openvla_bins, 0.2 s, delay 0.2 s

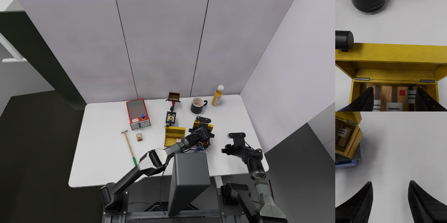R 343 195 943, -4 4 100, 100 -6 5, 40. L 205 124 1054, 18 4 98, 96 23 -19, 46. Camera 1072, 0 -55 -84

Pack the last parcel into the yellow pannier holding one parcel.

128 128 128 128 128 128 102 111 113 109 129 129 124 118
